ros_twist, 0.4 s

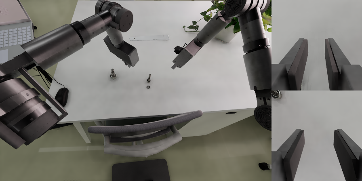R 607 -159 125, 20 18 -96, 68 -73 0, 28. L 664 71 84, 18 -24 -95, -73 -68 3, 15. Camera 207 97 560, 52 -9 -85, -10 -99 5

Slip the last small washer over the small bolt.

right_twist: {linear: {x: 0.000, y: 0.000, z: 0.000}, angular: {x: 0.00, y: 0.00, z: 0.00}}
right_gripper: {position: 0.028}
left_twist: {linear: {x: 0.005, y: 0.011, z: -0.002}, angular: {x: 0.00, y: 0.00, z: -0.01}}
left_gripper: {position: 0.015}
